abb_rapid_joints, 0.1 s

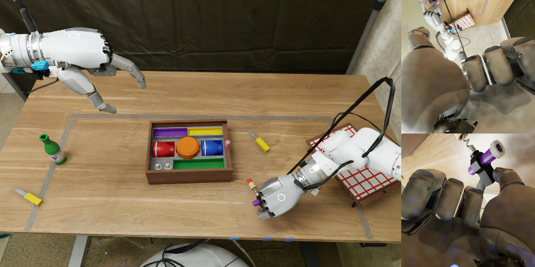R joints 20 -72 -107 -100 -115 36 -62, 363 -209 52, 32 21 -92, 33 -94 -10, 12, tips -59 -154 224, -57 -175 225, -31 -147 129, -10 -149 125, 9 -156 118. L joints 6 73 37 -98 -21 -52 -40, 441 139 456, -5 -43 -90, 57 -75 33, 63, tips -58 129 220, -59 206 221, -20 149 122, 1 151 118, 20 157 110. Camera 26 -13 889, 59 0 -80, -1 -100 0
T_ROB_R: MoveAbsJ [19.9,-72.1,-106.7,-100.1,-115.1,36.2,-62.0], vmax, fine, tool0;
T_ROB_R: g_MoveTo 12.4;
T_ROB_R: Set_thumb [-59.2,-153.9,223.9];
T_ROB_R: Set_index [-56.8,-175.3,225.3];
T_ROB_R: Set_middle [-30.9,-146.8,129.4];
T_ROB_R: Set_ring [-10.0,-148.7,125.4];
T_ROB_R: Set_little [9.2,-155.6,117.6];
T_ROB_L: MoveAbsJ [5.8,73.2,37.2,-98.1,-20.7,-51.9,-40.0], vmax, fine, tool0;
T_ROB_L: g_MoveTo 63.2;
T_ROB_L: Set_thumb [-58.3,128.9,220.2];
T_ROB_L: Set_index [-59.1,206.3,220.8];
T_ROB_L: Set_middle [-19.9,149.5,121.9];
T_ROB_L: Set_ring [0.9,151.3,118.1];
T_ROB_L: Set_little [20.3,156.8,109.6];

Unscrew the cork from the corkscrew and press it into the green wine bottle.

T_ROB_R: MoveAbsJ [23.1,-73.6,-109.4,-99.3,-108.1,34.2,-61.9], vmax, fine, tool0;
T_ROB_R: g_MoveTo 0.0;
T_ROB_R: Set_middle [-30.8,-146.7,129.5];
T_ROB_R: Set_little [9.2,-155.7,117.5];
T_ROB_L: MoveAbsJ [15.4,74.2,34.4,-100.6,-17.3,-46.8,-30.1], vmax, fine, tool0;
T_ROB_L: g_MoveTo 56.5;
T_ROB_L: Set_thumb [-57.1,131.7,220.1];
T_ROB_L: Set_index [-57.7,203.1,221.0];
T_ROB_L: Set_middle [-20.0,149.5,121.8];
